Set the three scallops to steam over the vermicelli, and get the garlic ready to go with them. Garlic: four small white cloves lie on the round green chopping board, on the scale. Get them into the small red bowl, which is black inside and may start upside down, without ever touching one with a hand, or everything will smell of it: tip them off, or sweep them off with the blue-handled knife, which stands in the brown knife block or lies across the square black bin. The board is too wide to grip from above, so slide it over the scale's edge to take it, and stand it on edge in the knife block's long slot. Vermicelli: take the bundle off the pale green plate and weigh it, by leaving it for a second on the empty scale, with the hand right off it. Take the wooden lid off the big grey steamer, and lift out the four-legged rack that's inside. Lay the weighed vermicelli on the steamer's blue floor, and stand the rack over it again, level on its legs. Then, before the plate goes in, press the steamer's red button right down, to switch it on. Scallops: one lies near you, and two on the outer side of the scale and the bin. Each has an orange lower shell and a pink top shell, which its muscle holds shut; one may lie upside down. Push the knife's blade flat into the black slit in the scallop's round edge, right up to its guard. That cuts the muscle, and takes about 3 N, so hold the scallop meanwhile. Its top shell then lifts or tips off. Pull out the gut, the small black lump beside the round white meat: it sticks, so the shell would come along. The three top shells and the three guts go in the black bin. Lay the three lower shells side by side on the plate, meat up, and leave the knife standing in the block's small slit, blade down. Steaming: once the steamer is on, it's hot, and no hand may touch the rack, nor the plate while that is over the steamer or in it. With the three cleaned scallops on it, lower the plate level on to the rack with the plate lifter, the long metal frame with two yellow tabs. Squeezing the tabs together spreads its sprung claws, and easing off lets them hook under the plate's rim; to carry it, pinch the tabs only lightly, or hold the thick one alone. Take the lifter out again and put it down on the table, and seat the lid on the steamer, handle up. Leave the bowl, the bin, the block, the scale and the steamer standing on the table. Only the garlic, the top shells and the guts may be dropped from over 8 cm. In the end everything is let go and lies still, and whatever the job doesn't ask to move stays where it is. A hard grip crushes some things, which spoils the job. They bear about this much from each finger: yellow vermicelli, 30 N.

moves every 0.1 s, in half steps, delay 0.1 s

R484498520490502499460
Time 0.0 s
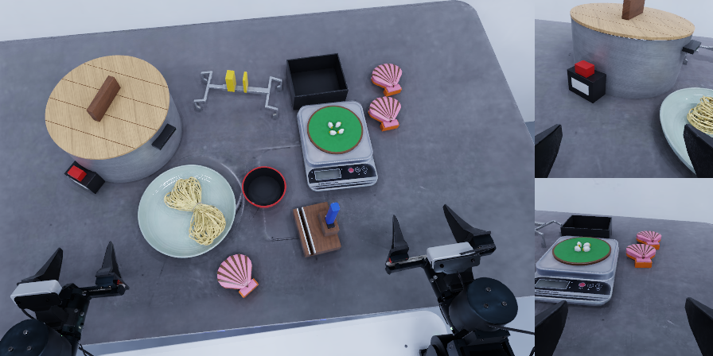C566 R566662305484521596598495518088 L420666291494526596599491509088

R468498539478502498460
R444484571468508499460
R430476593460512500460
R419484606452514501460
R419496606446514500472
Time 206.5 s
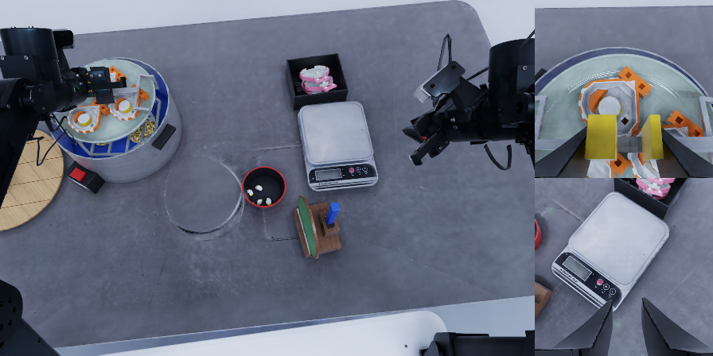C566 R559641336461582542573501568021 L419646364498573568600499504041

L495488508
L498494504
hold
hold
hold
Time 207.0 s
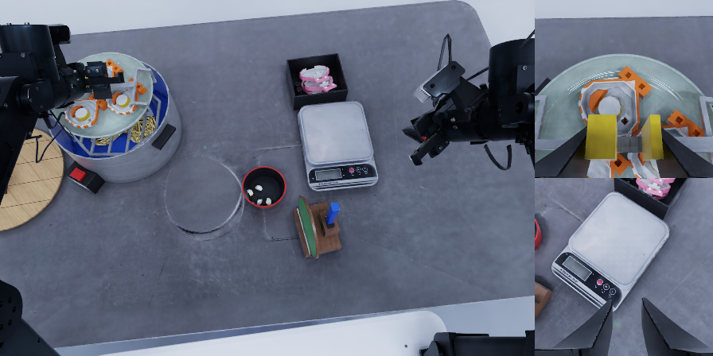C566 R559641336461582542573501568021 L419644365497571570600499505041

hold
L498514500
L498526498
L498540496
L500542496
L500534500
L500528500
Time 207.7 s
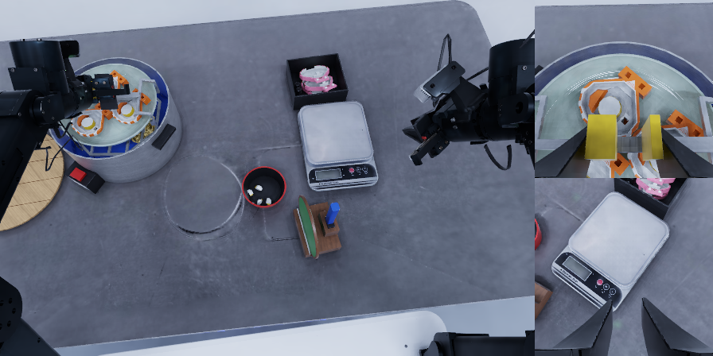C566 R559641336461582542573501568021 L418653364497572569600500505041

L500520500
L500518500
L502510498
L503510494
L501510492
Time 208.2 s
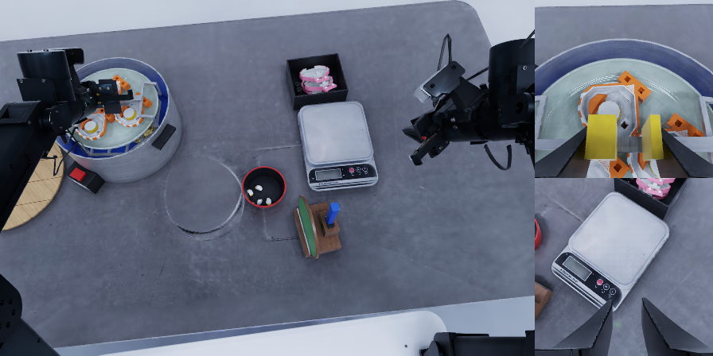C566 R559641336461582542573501568021 L418656366497570571600500505041

L501510492
L501510490
L501508492
L503506494
L500504496
L502504496
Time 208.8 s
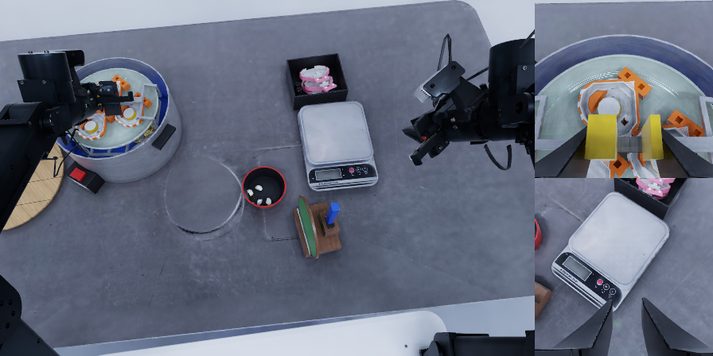C566 R559641336461582542573501568021 L418656365497571571600500505041

hold
hold
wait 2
L500500500500500498475
L500500500500500498475
L500500500500500500484
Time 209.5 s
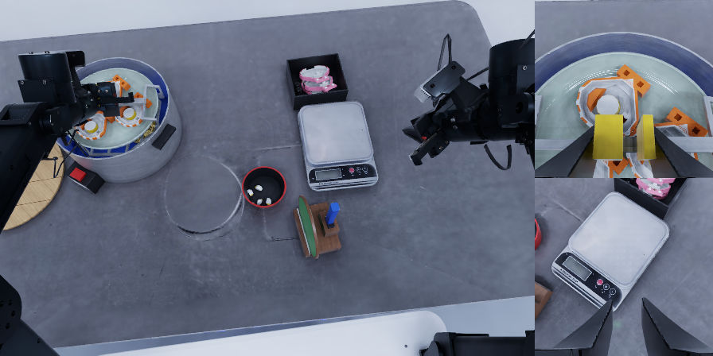C566 R559641336461582542573501568021 L418657365497571570600500504028

L498500500500498500495
L498500500500498500495
L498500500500498500495
L498484500500500500505
L498468500
L498452502
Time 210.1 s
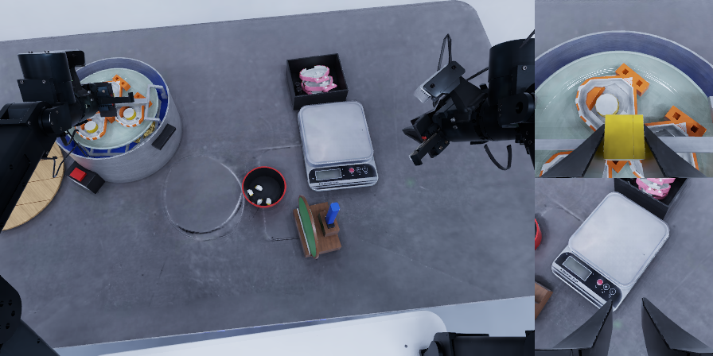C566 R559641336461582542573501568021 L419656364497572570600499504022

L500448500
L506442483
L510438465498502500500
L523458418500506500500
L533486381500510500500
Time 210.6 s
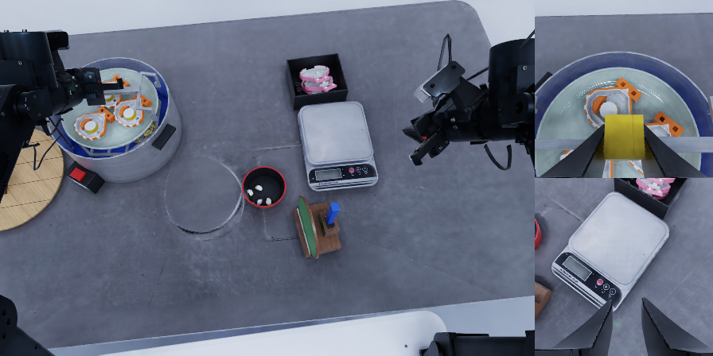C566 R559641336461582542573501568021 L419643360498571570600499504022

L543504362500514500500
L544502366502516500500
L542498368504516500500
L542500368502514500500
L537532379500512500500
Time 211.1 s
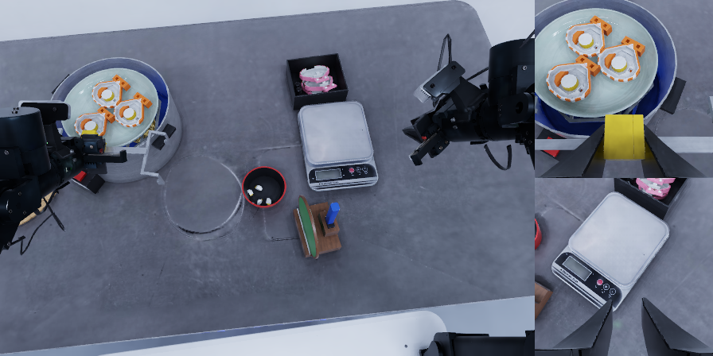C566 R559641336461582542573501568021 L429642327505571570600499494022

L532562391500510500500
L517598437
L506612479
L500610504
L501600510506500501500
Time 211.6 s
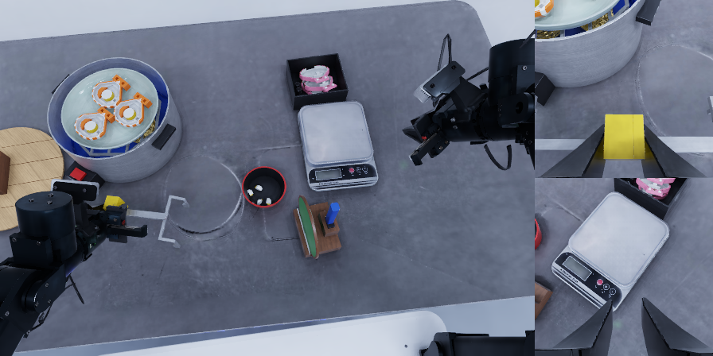C566 R559641336461582542573501568021 L434664307509573568599499488022

L503566514508500499500
L503542512508500499500
L501512512508500499500
L501504506
hold
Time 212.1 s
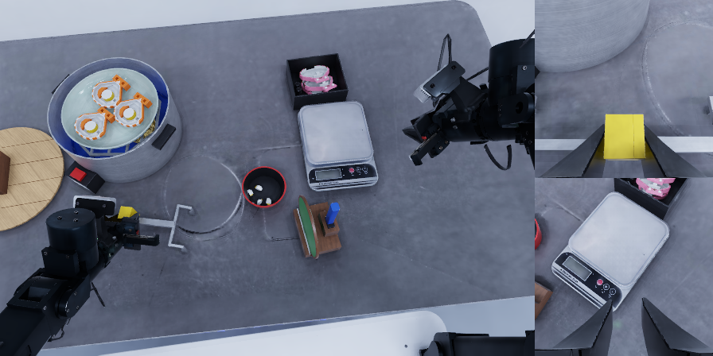C566 R559641336461582542573501568021 L434677309508571570599500488022

hold
hold
hold
hold
hold
L502502498500500500538
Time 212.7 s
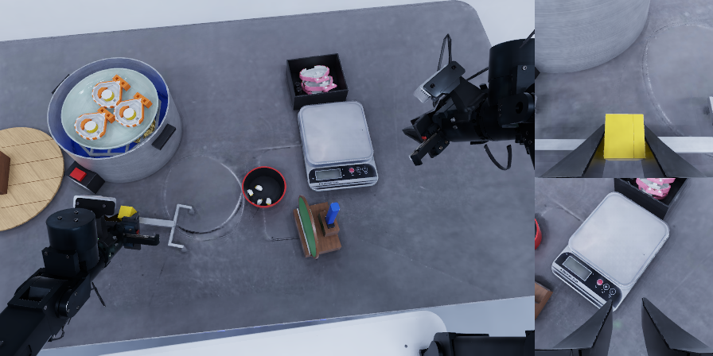C566 R559641336461582542573501568021 L434677309508570571599500488022

L502502498498500500538
L502502498498500500525
L500500498498500500506
hold
hold
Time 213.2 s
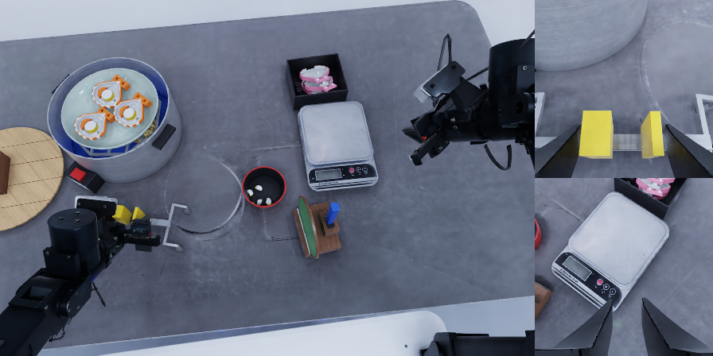C566 R559641336461582542573501568021 L434677309509571570599499488059

hold
L497474494
L495448487
L476422479
L457414471494496501500
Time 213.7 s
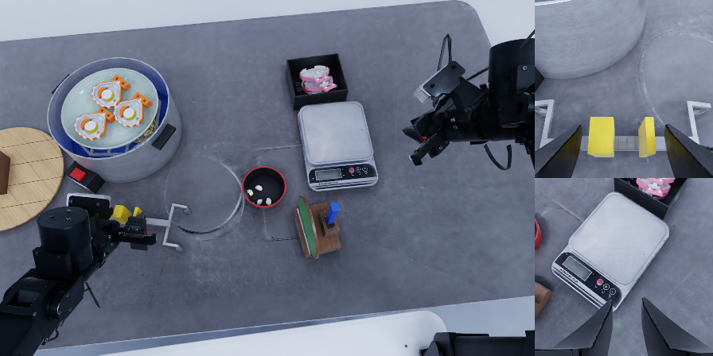C566 R559641336461582542573501568021 L433669308509570571599499489059

L418426473488494503500
L392444477486492503500
L378478493484492502500
L380498510482494500500
L386526532484494500500
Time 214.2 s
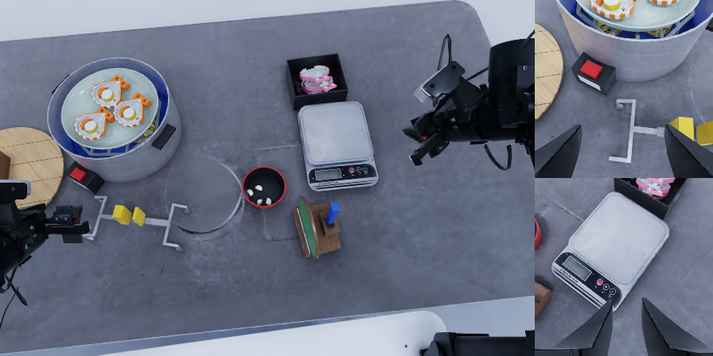C566 R559641336461582542573501568021 L409655306501575566600499500059

L393542547488494501500
L396550555490494501500
L393546561492492501500
L393546561492492501500
L393548559490490501500
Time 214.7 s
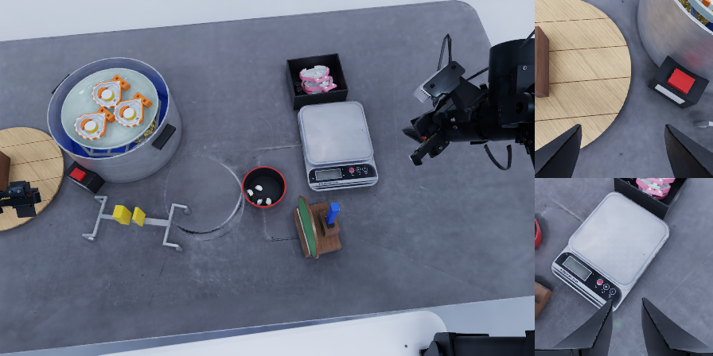C566 R559641336461582542573501568021 L382665317496582557600499509059

L393550557490490501500
L396550555488490501500
L415544541490492501500
L435538529490494501500
L467524513494498499500
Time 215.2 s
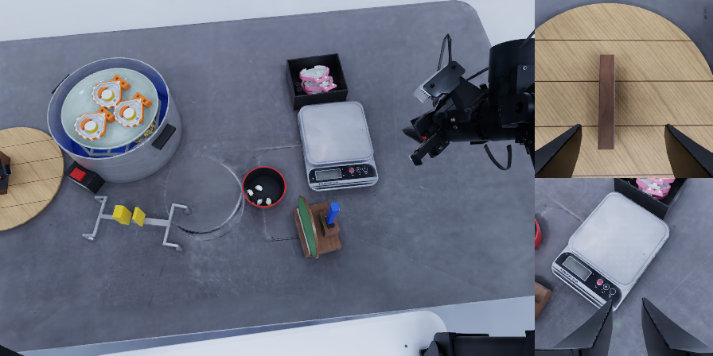C566 R559641336461582542573501568021 L359675330491586550598500518059

L490514503
L500508496
L500508498
L502508498
L502508498
L502506498
L502504498
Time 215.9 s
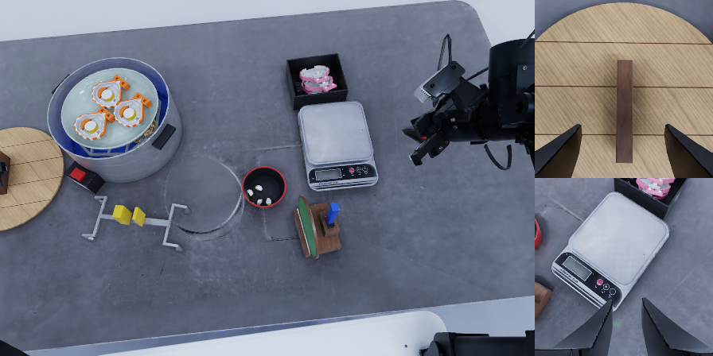C566 R559641336461582542573501568021 L356677331491587549598500518059

hold
hold
L499522514500500500485
L495542526500500500485
L493552531500500500491
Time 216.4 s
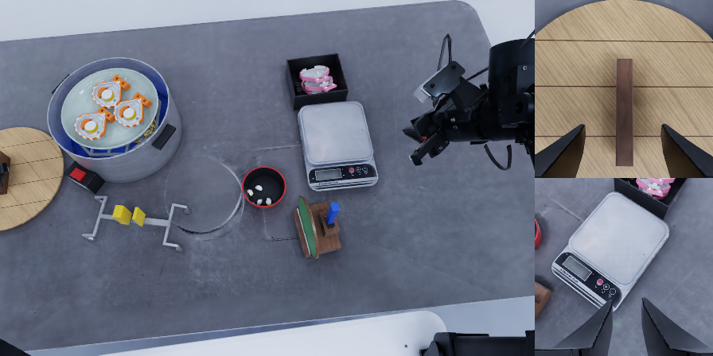C566 R559641336461582542573501568021 L356680332492587548598500518050

L492546533
L492524523
L493506511
L494494503
L494496501
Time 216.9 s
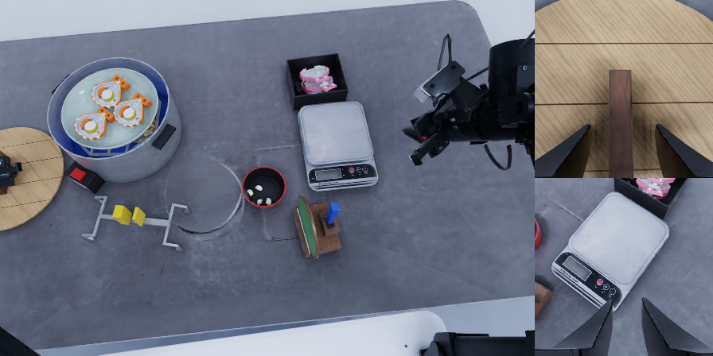C566 R559641336461582542573501568021 L356688337493587548599499516045

L494498501
L494498501
L496498500
hold
hold
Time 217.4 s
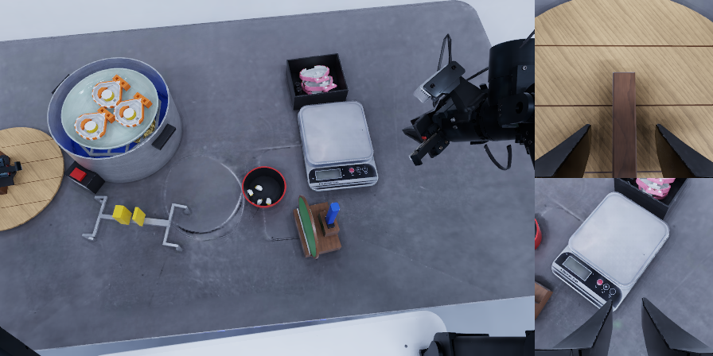C566 R559641336461582542573501568021 L355688337492587548599500517045

hold
hold
L500498500500500500460
L500498500500500500460
L500498500500500500468
L500500500500500500487
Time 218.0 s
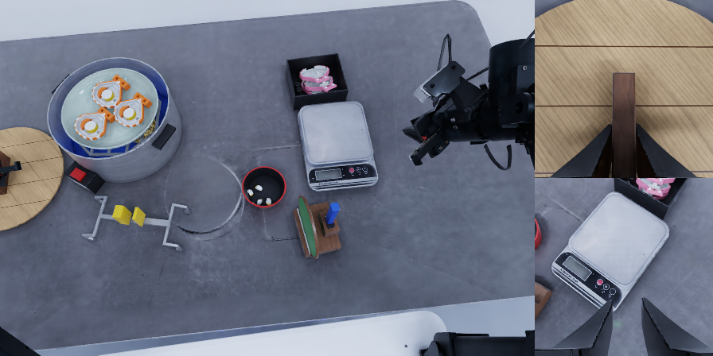C566 R559641336461582542573501568021 L355687337491587548598500517014

L500500500500500500486
L500498500500500500486
L500468500
L500438500
L502398502
L497368508506502503490
L501358508
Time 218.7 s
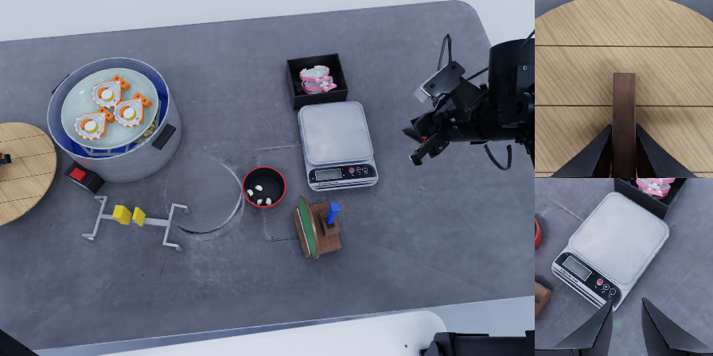C566 R559641336461582542573501568021 L355676336492588546598500518014

L508364505
L552406520
L595446536
L629480554
L632486560
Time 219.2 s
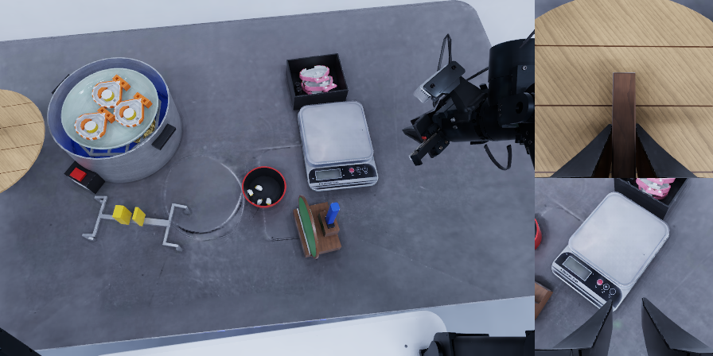C566 R559641336461582542573501568021 L366655341491588547599501517014

L621486559
L616486560506496503490
L614486560506496503490
L618488563506496501490
L615494558504496500490
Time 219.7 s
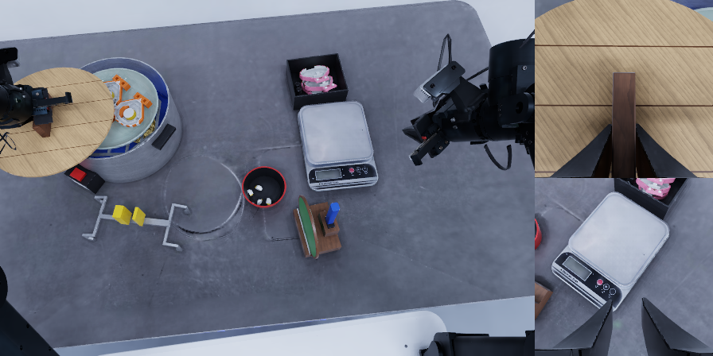C566 R559641336461582542573501568021 L397654354492588546599501515014

L611494556504494500490
L582502545504494502490
L557512534504496502490
L520510518504496502490
L499500512506496503490
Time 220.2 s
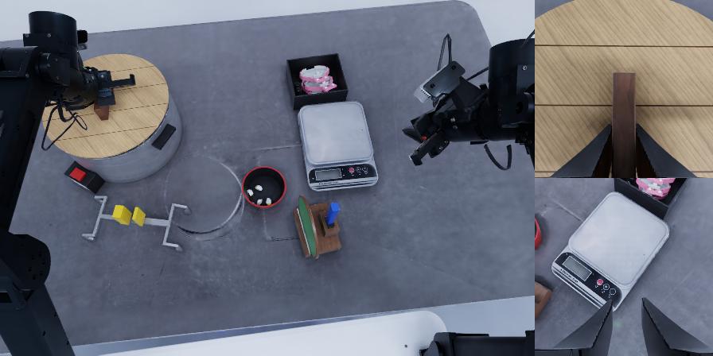C566 R559641336461582542573501568021 L419657363493589546599500515014

L493488511508496503490
L493484511508498503490
L493484511508498503490
L495484512508498501490
L497484510506498501490
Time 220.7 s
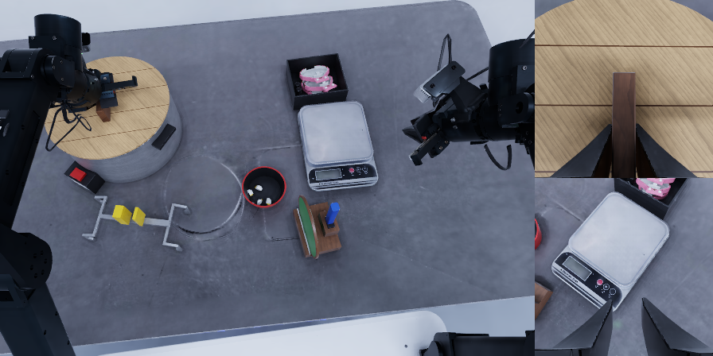C566 R559641336461582542573501568021 L419658363491589546599501517014

L497488506
L500496502
hold
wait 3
L500508500
L500514498
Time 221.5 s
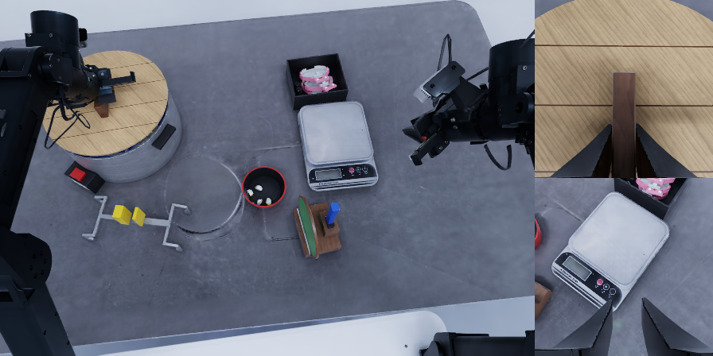C566 R559641336461582542573501568021 L418656364491587548598501518014

L500518498
L500516502
L500506504
hold
hold
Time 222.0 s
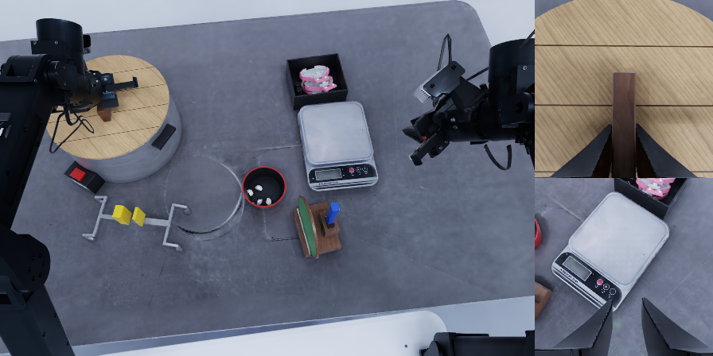C566 R559641336461582542573501568021 L418659364490587548598501518014

hold
L502500498500502500532
L502500498500502500532
L503476486498502500525
L505458470494500499506
L511446431
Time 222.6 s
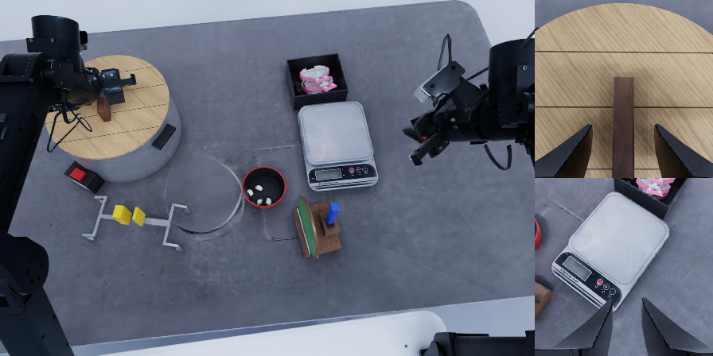C566 R559641336461582542573501568021 L418655364490586549598501518044

L517444399
L519464373
L516482363
L514494381
L512494409
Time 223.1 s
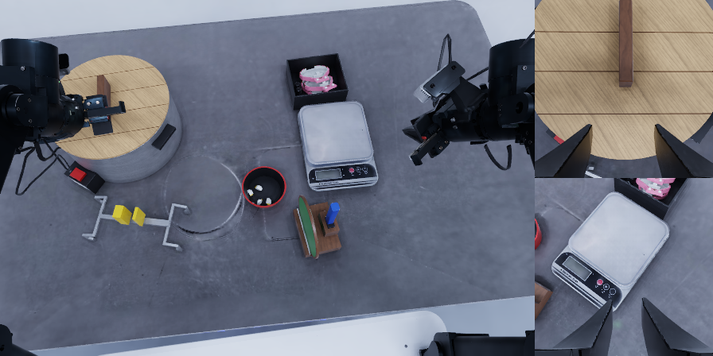C566 R559641336461582542573501568021 L422644338491587549599500517044

L505502452
L500506480
L499510494
L498508496
L500506496
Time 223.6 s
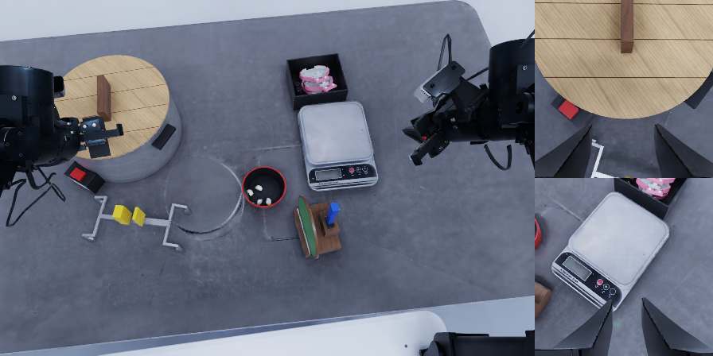C566 R559641336461582542573501568021 L423643330491587549598500517044

L500506496
L500506496
L500506496
L500504498
hold
hold
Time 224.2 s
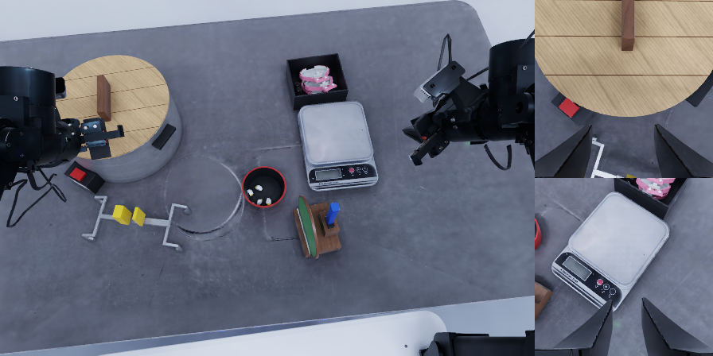C566 R559641336461582542573501568021 L423643330491587548598501518044

hold
hold
hold
hold
hold
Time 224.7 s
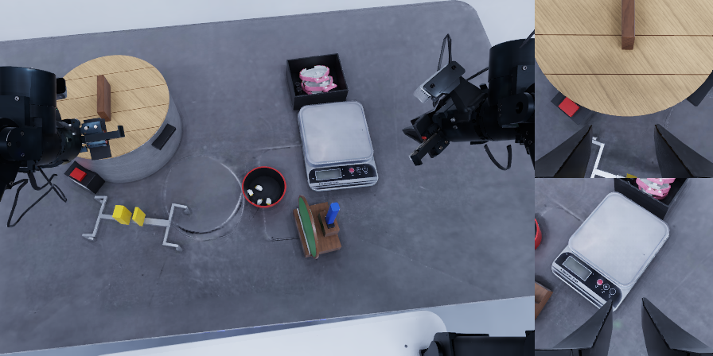C566 R559641336461582542573501568021 L423644330491587548598501518044

hold
hold
hold
hold
hold
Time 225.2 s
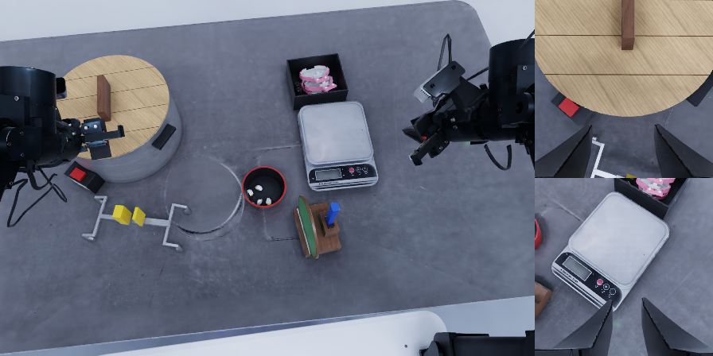C566 R559641336461582542573501568021 L423644330491587548598501518044

hold
hold
hold
hold
hold
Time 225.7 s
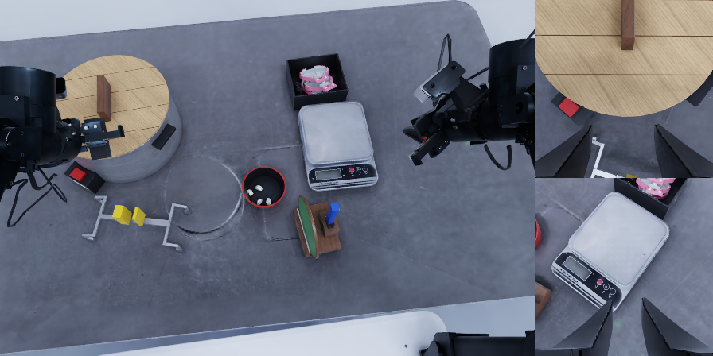C566 R559641336461582542573501568021 L423644330491587548598501518044

done
